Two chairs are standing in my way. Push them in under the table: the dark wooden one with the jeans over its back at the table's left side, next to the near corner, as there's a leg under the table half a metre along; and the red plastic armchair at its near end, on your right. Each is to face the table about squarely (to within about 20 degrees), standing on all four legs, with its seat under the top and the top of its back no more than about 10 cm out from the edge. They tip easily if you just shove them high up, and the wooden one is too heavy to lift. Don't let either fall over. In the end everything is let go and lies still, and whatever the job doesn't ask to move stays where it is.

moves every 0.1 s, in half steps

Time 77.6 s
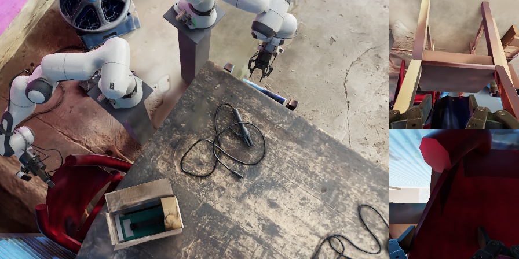C576 R326999302570502428497600500088e332933407 L576999462470562428592500461057e573921481

R630556456491504483500
R629558457494502485500e516538468
R627556456494502485500e515534465
R638558453495502484500e514534462
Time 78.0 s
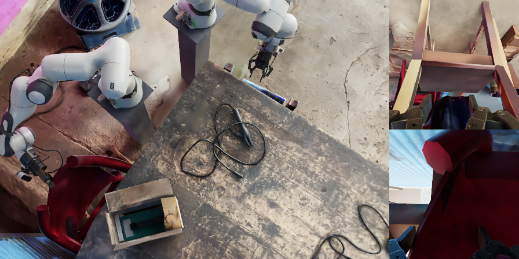C576 R327999300569500428498600498088e333934406 L576999462470562428592500461057e573921481

R639556451495502484500
R500500500500500500500
R500500500
R499500502
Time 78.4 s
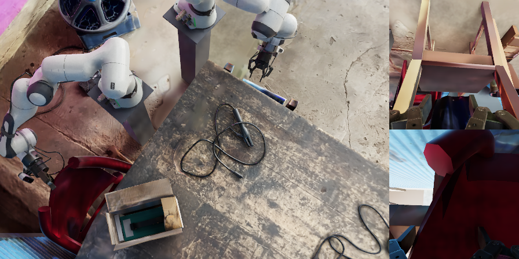C576 R328999299568498427499600497088e333934405 L576999462470562428592500461057e573921481

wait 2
R496500503
R496500503
R496500503
R494492519503498502500
R492484535505498503500
R499480552509496505500
R508476564513496505500
